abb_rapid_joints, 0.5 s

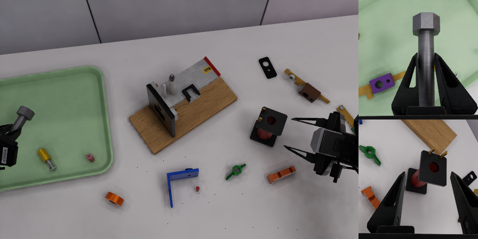R joints 1 87 -42 -2 44 -61, 309 -216 124, 53 72 -44, 84 -39 38, 52. L joints 15 102 -73 24 -31 33, 392 339 114, 59 -38 -72, -52 -85 3, 18. Camera 71 47 912, 36 -5 -93, -14 -99 0
T_ROB_R: MoveAbsJ [0.5,87.3,-42.3,-1.7,43.9,-60.8], vmax, fine, tool0;
T_ROB_R: g_MoveTo 51.7;
T_ROB_L: MoveAbsJ [14.7,102.0,-72.8,24.3,-30.8,32.6], vmax, fine, tool0;
T_ROB_L: g_MoveTo 17.7;

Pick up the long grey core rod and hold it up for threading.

T_ROB_R: MoveAbsJ [9.4,84.4,-39.8,-10.3,35.9,-62.2], vmax, fine, tool0;
T_ROB_R: g_MoveTo 52.0;
T_ROB_L: MoveAbsJ [7.7,94.1,-67.3,18.8,-34.1,31.3], vmax, fine, tool0;
T_ROB_L: g_MoveTo 0.0;
